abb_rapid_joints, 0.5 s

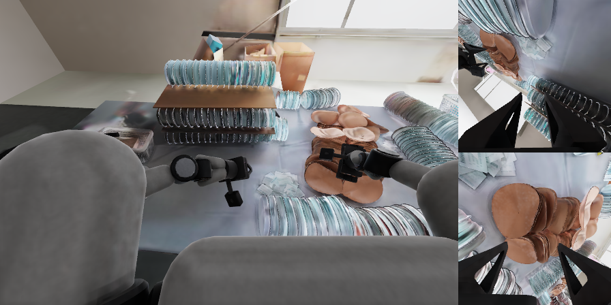R joints -3 74 -18 -122 -14 43 -34, 508 -388 172, 49 -17 -85, 80 -30 52, 89. L joints -21 59 -52 -130 -88 -17 -27, 440 6 225, 48 -58 -66, 22 81 -55, 39. Torso joints 720. Base. Camera 62 60 699, 70 0 -71, 0 -100 0
T_ROB_R: MoveAbsJ [-3.0,74.2,-18.4,-121.7,-14.1,43.1,-34.3], vmax, fine, tool0;
T_ROB_R: g_MoveTo 89.2;
T_ROB_L: MoveAbsJ [-21.1,58.6,-51.8,-129.9,-88.0,-17.3,-26.9], vmax, fine, tool0;
T_ROB_L: g_MoveTo 39.4;
Set_torso [720.0];
Set_base [0.0,0.0,0.0];

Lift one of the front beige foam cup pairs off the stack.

T_ROB_R: MoveAbsJ [5.2,78.4,-16.7,-118.2,-10.3,36.0,-25.8], vmax, fine, tool0;
T_ROB_R: g_MoveTo 89.8;
Set_base [0.1,0.0,0.0];
